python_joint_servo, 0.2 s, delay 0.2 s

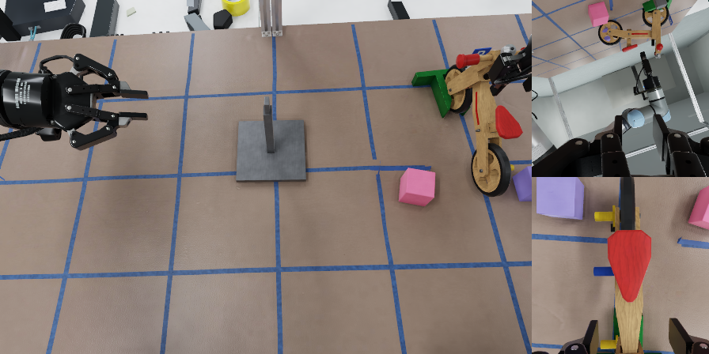R joints 68 -74 91 -110 -90 -206, 614 -472 213, 4 0 -100, -8 100 0, 62. L joints -65 -93 -99 -135 25 -10, 492 188 377, 6 -97 -24, 94 -3 33, 30. Camera 179 -17 801, 41 4 -91, -2 -100 -6
right.servo_j([1.192, -1.294, 1.580, -1.913, -1.567, -3.599])
right.gripper.move(0.062)
left.servo_j([-1.136, -1.624, -1.725, -2.348, 0.444, -0.182])
left.gripper.move(0.030)

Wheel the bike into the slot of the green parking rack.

right.servo_j([1.193, -1.296, 1.574, -1.909, -1.567, -3.598])
